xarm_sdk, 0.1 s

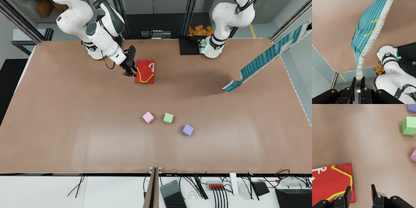R 345 -129 221, 7 42 -91, 99 -16 0, 40. L 398 616 597, -45 14 -88, -31 -95 0, 11. Camera 824 29 937, -33 -2 -94, 0 100 -2
right.set_servo_cartesian([344.8, -128.6, 220.6, 180.0, -25.0, 81.0])
right.set_gripper_position(379)
left.set_servo_cartesian([398.4, 616.0, 596.6, 179.8, 28.5, -18.0])
left.set_gripper_position(109)

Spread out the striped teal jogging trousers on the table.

right.set_servo_cartesian([344.6, -130.0, 222.7, 180.1, -25.2, 80.8])
right.set_gripper_position(387)
left.set_servo_cartesian([396.2, 615.1, 595.6, 179.6, 28.3, -18.2])
left.set_gripper_position(2)
